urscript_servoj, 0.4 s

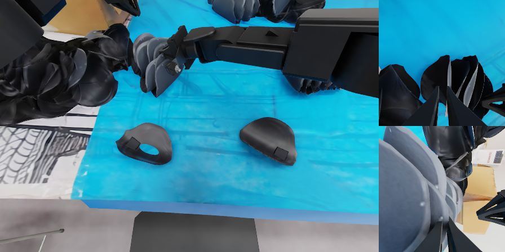R joints -73 13 96 -66 16 7 -10, 687 109 110, 38 84 -40, 15 37 92, 5. L joints 82 -17 -73 23 90 -22 -73, 801 197 171, 21 -39 -89, -44 -86 27, 10. Torso joints 100. Base. Camera 217 25 451, 50 0 -86, 0 -100 0
servoj([-1.2741, 0.2278, 1.6842, -1.1473, 0.2834, 0.1188, -0.1795]) # right
rq_move(241) # right
servoj([1.4311, -0.3047, -1.2803, 0.3955, 1.5770, -0.3920, -1.2784]) # left
rq_move(228) # left
set_torso([0.100])
set_base([0.000, 0.000, 0.0000])

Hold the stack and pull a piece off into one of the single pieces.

servoj([-1.2714, 0.2242, 1.6931, -1.1480, 0.2820, 0.1310, -0.1873]) # right
rq_move(239) # right
servoj([1.3448, -0.4131, -1.2722, 0.6004, 1.5925, -0.3328, -1.2567]) # left
rq_move(197) # left
set_base([0.000, 0.000, 0.0010])
